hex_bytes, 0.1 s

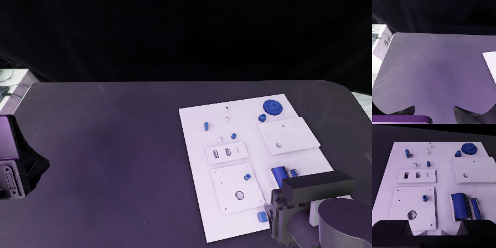R 198 435 64, -9 67 74, 99 -3 15, 25. L -258 277 97, -8 68 73, 100 2 9, 73. Camera 491, 1 84 55, 100 -1 0

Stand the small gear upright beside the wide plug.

8658598747ED7EE81899D800800800800800800004
